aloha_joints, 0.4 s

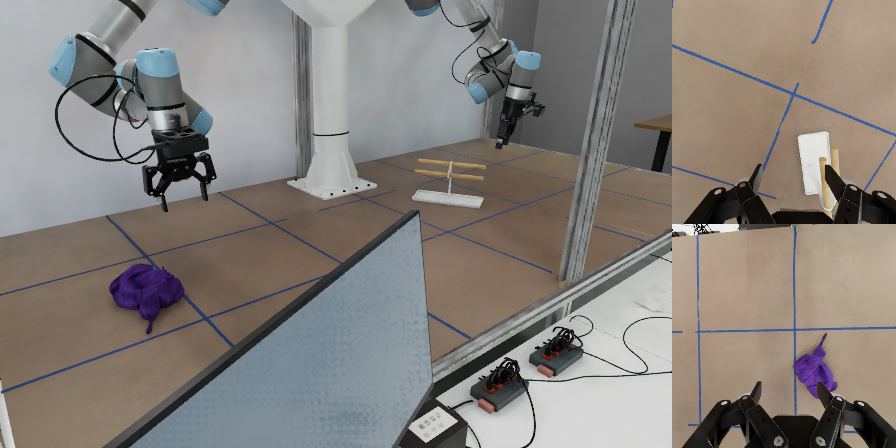R joints 89 -90 95 -91 138 5, 497 -778 229, 1 7 -100, -3 -100 -7, 88. L joints -57 -110 -104 -83 -135 -63, 494 378 193, -14 -9 -99, 36 -93 4, 88. Camera 1514 -1150 599, -73 57 -37, 61 79 0
[-0.988, -1.915, -1.822, -1.447, -2.362, -1.099, 1.00, 1.556, -1.573, 1.655, -1.591, 2.403, 0.095, 1.00]

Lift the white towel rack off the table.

[-0.825, -2.007, -1.866, -1.413, -2.371, -1.418, 1.00, 1.556, -1.573, 1.655, -1.591, 2.403, 0.095, 1.00]
